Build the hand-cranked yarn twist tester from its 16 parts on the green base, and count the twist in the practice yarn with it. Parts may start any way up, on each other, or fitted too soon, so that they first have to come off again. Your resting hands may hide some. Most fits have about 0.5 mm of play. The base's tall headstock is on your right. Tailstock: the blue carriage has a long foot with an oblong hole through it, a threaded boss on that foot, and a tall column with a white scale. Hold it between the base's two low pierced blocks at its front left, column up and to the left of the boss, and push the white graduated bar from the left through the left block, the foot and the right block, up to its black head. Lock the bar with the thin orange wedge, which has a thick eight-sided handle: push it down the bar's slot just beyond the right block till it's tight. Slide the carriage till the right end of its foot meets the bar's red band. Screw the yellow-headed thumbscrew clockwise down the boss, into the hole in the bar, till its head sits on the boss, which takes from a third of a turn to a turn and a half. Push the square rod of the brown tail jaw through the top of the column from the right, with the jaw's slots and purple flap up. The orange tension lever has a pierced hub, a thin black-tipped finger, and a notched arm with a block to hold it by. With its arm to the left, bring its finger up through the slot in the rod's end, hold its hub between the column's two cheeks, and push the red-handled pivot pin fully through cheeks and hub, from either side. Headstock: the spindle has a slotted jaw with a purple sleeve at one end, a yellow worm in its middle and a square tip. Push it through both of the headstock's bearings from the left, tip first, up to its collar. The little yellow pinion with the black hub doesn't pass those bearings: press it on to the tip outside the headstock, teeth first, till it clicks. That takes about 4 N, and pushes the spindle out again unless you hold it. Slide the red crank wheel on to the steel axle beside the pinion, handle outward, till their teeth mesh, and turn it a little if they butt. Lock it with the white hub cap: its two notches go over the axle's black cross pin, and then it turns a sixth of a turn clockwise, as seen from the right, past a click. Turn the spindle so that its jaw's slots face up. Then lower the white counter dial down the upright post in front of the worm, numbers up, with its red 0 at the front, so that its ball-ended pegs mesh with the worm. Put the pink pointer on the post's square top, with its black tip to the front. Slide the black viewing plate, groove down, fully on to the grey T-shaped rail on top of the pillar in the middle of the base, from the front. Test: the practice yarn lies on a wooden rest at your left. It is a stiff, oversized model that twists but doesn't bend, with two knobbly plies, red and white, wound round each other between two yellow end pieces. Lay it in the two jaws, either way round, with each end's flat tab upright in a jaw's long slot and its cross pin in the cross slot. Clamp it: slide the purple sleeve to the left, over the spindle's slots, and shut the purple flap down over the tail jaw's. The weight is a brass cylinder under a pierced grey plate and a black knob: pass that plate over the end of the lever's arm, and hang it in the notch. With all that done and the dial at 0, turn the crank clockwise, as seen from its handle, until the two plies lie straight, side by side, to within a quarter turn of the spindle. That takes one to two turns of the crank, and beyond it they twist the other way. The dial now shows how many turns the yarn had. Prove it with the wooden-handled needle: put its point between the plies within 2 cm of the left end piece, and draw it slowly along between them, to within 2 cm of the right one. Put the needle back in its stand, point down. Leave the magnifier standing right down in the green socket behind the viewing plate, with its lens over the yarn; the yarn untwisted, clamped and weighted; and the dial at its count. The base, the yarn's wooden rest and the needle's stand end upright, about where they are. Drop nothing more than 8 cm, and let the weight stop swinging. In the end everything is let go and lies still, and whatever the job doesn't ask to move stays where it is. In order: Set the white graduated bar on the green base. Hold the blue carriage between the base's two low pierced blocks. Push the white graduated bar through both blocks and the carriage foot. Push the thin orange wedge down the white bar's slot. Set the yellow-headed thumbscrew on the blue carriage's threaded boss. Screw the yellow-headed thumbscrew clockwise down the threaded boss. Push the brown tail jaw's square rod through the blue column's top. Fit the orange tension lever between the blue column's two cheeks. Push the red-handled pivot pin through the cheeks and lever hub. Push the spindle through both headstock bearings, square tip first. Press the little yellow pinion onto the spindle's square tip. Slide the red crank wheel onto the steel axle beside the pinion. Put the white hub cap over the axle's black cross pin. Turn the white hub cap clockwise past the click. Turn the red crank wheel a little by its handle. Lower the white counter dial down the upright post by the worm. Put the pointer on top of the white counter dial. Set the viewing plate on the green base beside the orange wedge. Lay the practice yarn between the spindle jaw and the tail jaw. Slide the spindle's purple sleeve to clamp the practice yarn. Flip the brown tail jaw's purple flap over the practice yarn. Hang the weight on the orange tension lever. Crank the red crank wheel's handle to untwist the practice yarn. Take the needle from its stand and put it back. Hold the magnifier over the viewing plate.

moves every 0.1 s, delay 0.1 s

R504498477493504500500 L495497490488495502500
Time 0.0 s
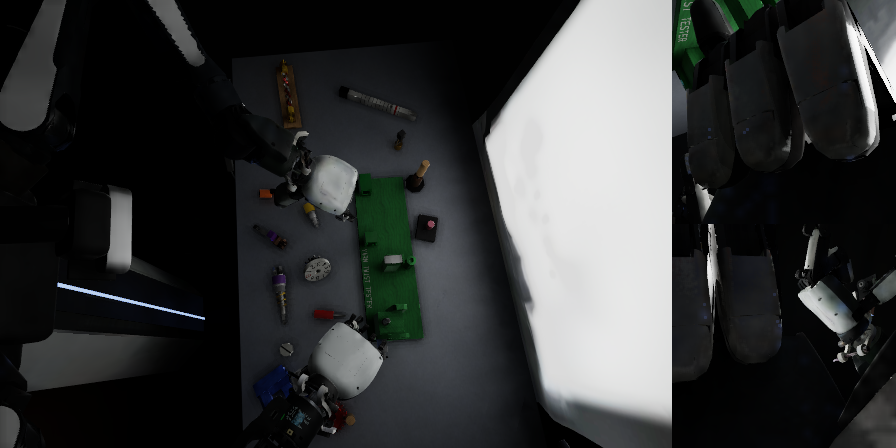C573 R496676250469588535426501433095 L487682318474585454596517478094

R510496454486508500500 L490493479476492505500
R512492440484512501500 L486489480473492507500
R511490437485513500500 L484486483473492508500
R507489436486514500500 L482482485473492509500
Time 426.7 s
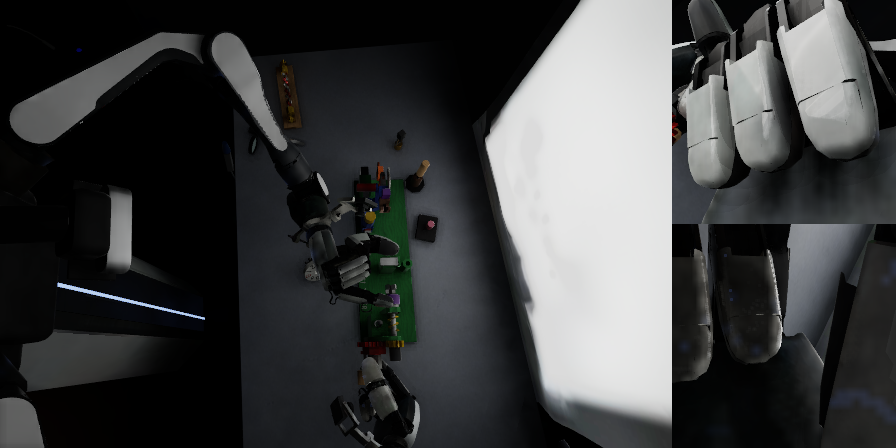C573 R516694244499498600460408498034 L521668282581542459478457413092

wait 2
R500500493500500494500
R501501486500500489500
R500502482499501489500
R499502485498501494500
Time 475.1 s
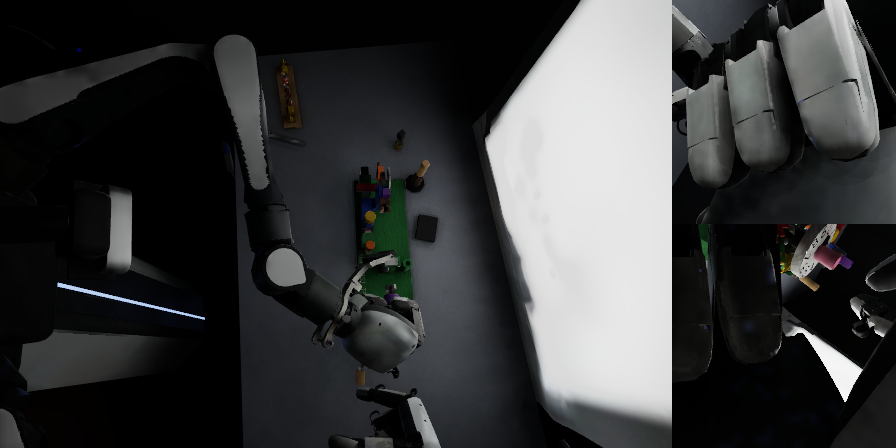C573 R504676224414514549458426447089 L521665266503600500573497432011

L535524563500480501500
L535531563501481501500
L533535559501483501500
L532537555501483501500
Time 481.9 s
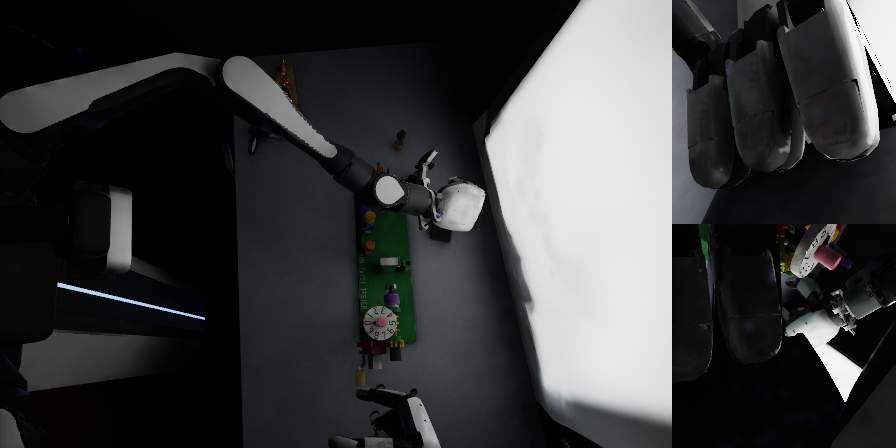C573 R504676224414514549458426447089 L556702330500600499598500479051

L503495505501500499513
L502496495500501500508
L503495498500501499506
L503495501501500499505
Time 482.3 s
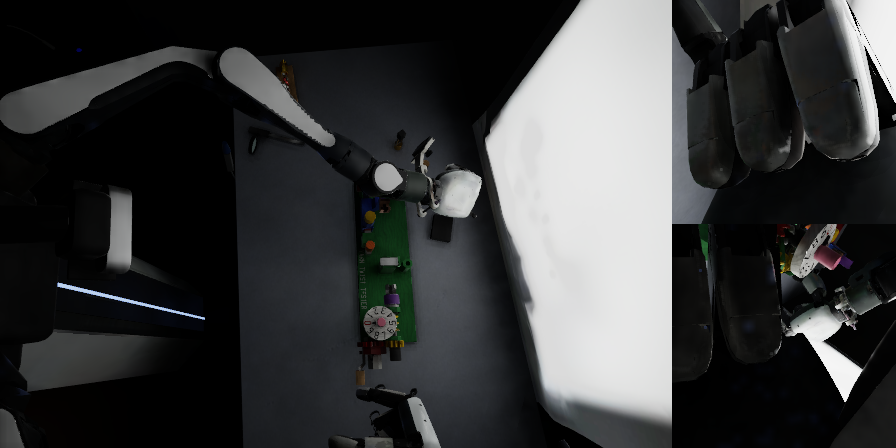C573 R504676224414514549458426447089 L556702334500600500598500480063

L502496502
L501498502
L501499502
hold
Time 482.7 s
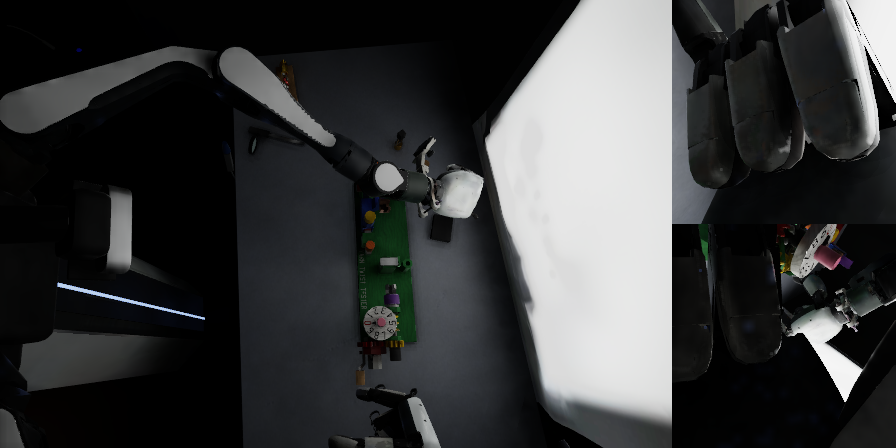C573 R504676224414514549458426447089 L556701334500600500598500479064

hold
L504499486500500499494
L507499473500500500494
L507499465
L504501472
L502510482
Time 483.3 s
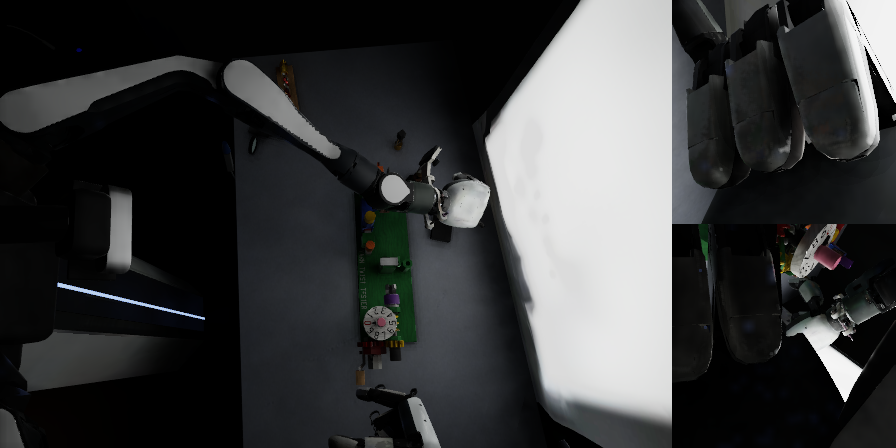C573 R504676224414514549458426447089 L559700326501600501598500480063

L501515490
L500517496
L500515495
L500511493
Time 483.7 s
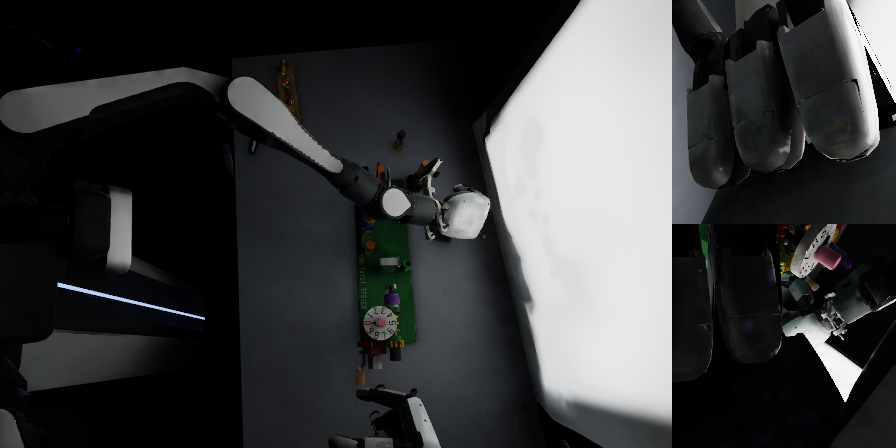C573 R504676224414514549458426447089 L560705323501600501598499480063

L500509494
L500509497
L499509499
L499509500
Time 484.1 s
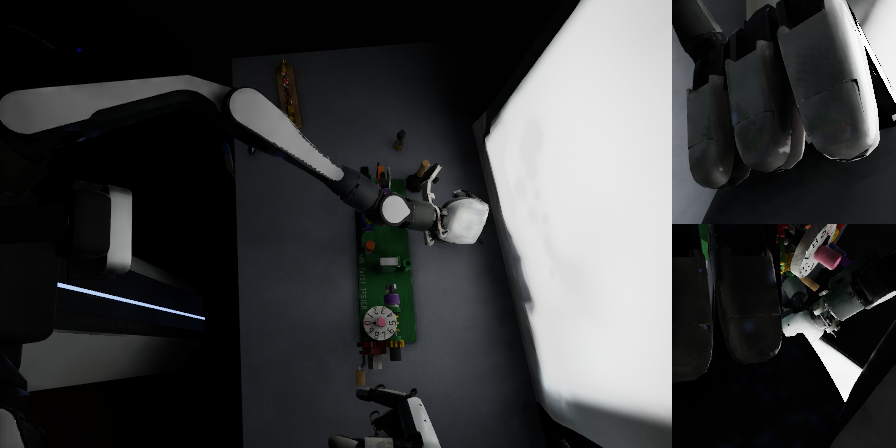C573 R504676224414514549458426447089 L560707322501600500598499480063

L499509499
L499507499
L499504499
L499502498
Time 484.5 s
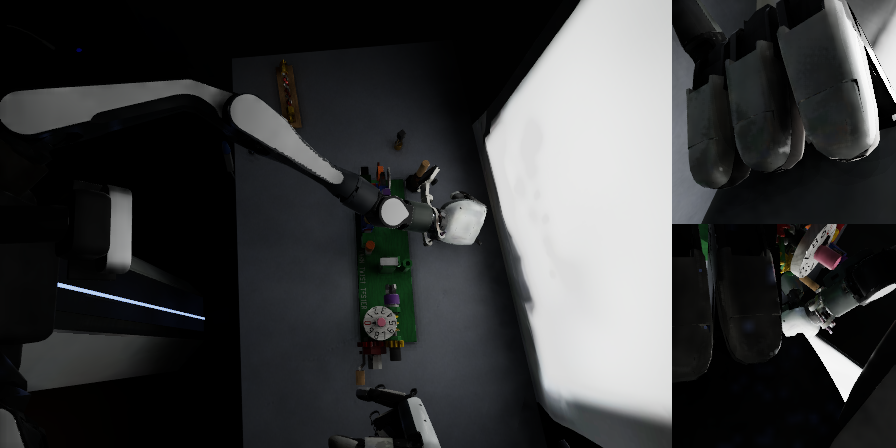C573 R504676224414514549458426447089 L560709322501600501598499480063

hold
hold
hold
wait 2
L500503501
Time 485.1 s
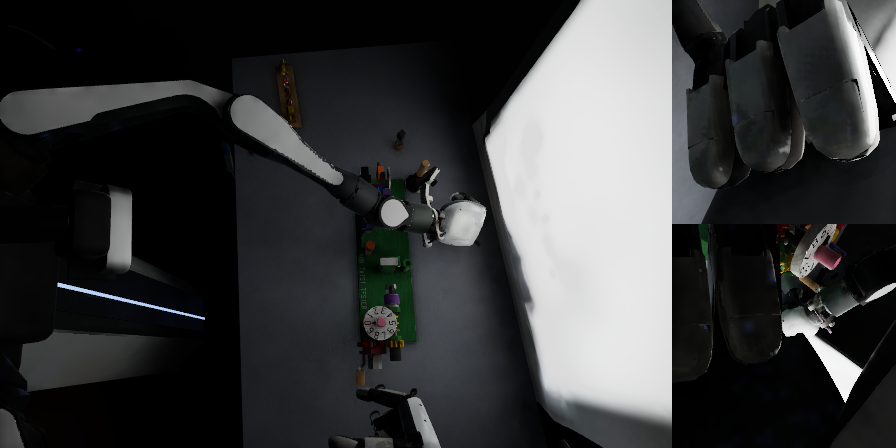C573 R504676224414514549458426447089 L560710321501600501598500479063

L500505501
L500506500
L500506499
L500505499
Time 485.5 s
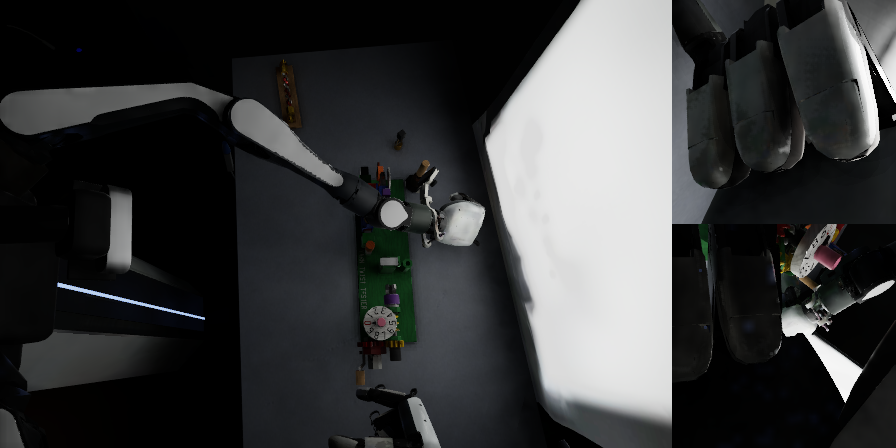C573 R504676224414514549458426447089 L560711322501600501598500480063

L499506499
L498507500
L500500500500500500500
L500500500
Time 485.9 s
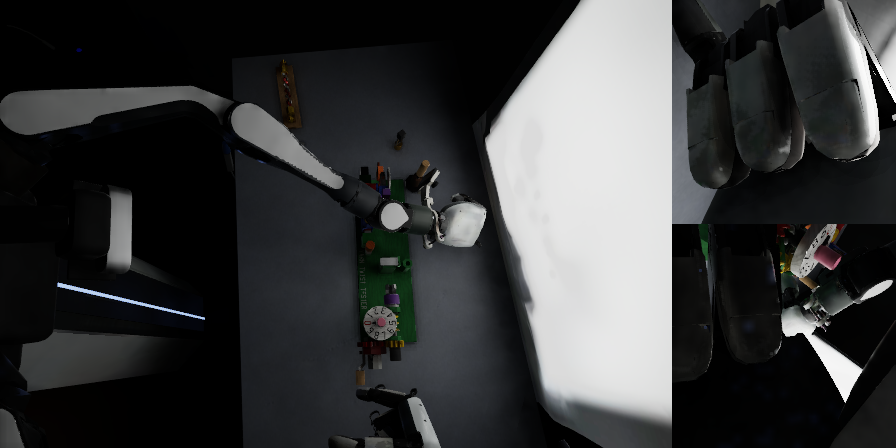C573 R504676224414514549458426447089 L561711321502600501598498480063

hold
hold
L499502500500500500487
L499503500500500500487
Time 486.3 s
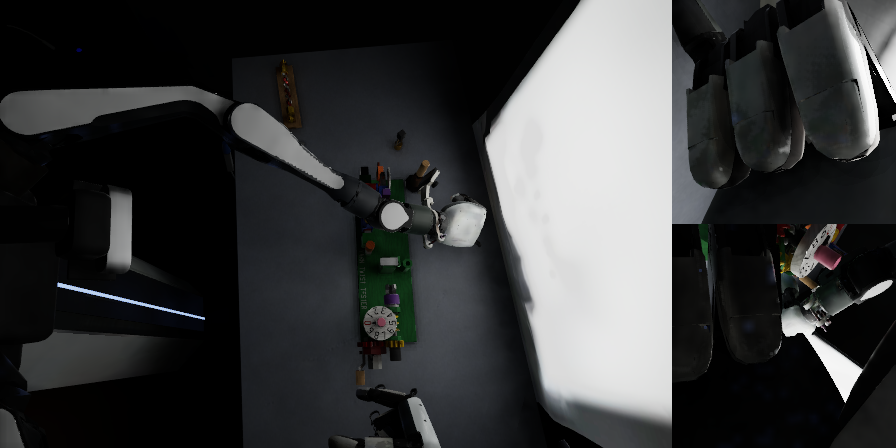C573 R504676224414514549458426447089 L561711321502600501598499480061

L499503500500500500490
L500503500
L500503501
L499503501
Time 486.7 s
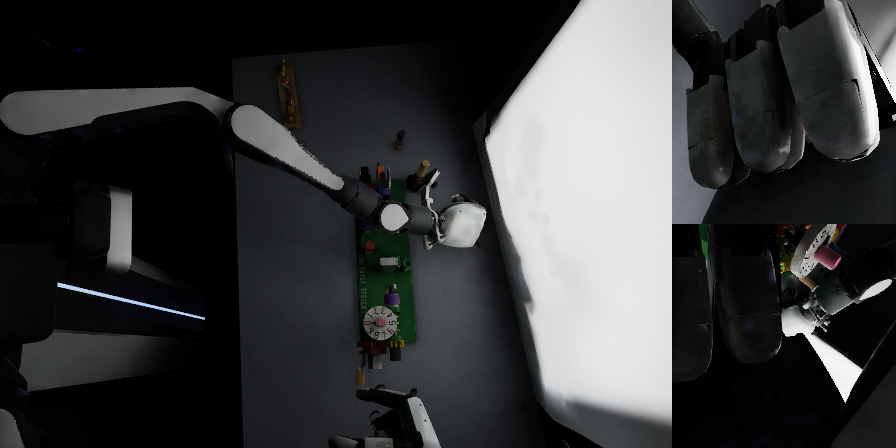C573 R504676224414514549458426447089 L561711321502600501598498480050

L498502501500500501460
L498502501500500501460
L499502500499500500462
L499502501500500500462
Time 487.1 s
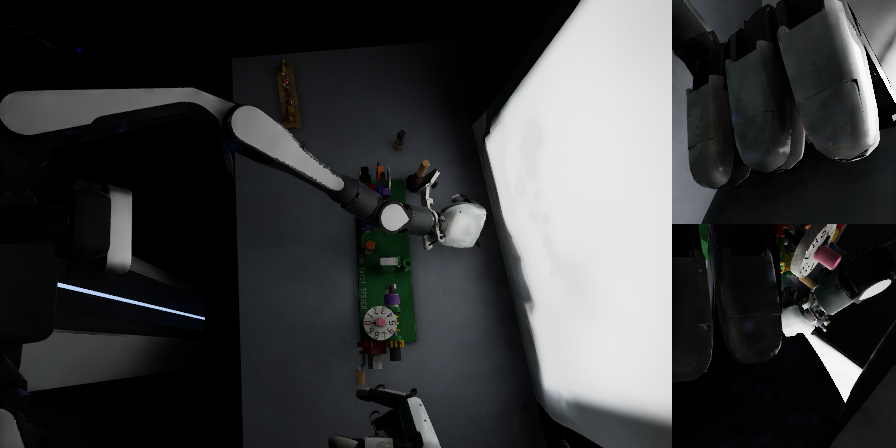C573 R504676224414514549458426447089 L561712321502600501598498480042

L499501501500500500462
hold
hold
hold
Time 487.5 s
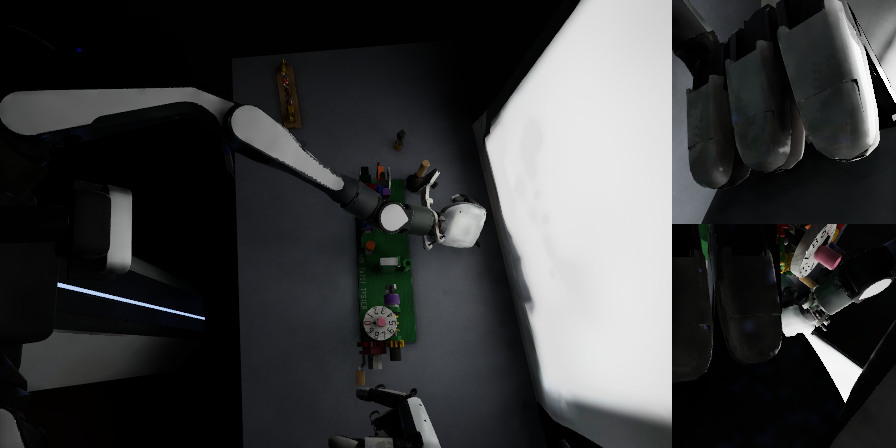C573 R504676224414514549458426447089 L561712321502600501598498480042

hold
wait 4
R510490522500506499500 L500487500
R520480543500513499500 L500474501
R513482547503521497500 L487459493499498499490
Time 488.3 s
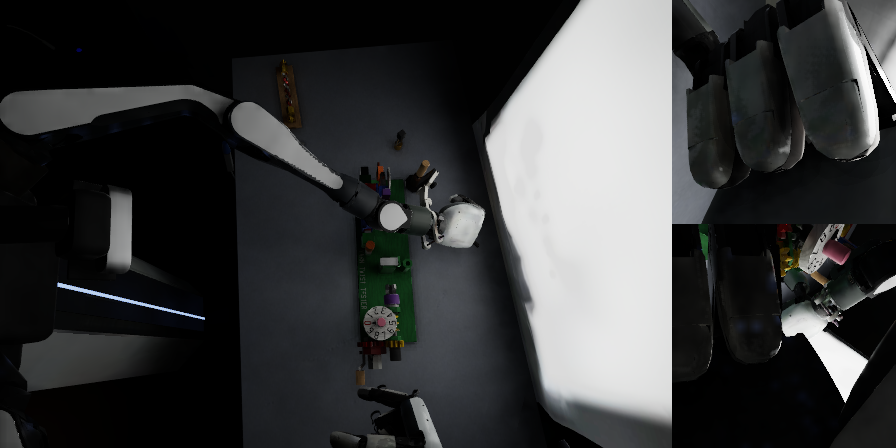C573 R506674227418514555456423454089 L559711321500600501598500479042

R499489540504526497500 L475446488499496498490
R479503518501528498500 L461448482499495498490
R468513501499529497500 L452454478499494498490
R457521497498530498500 L446461477500494498490
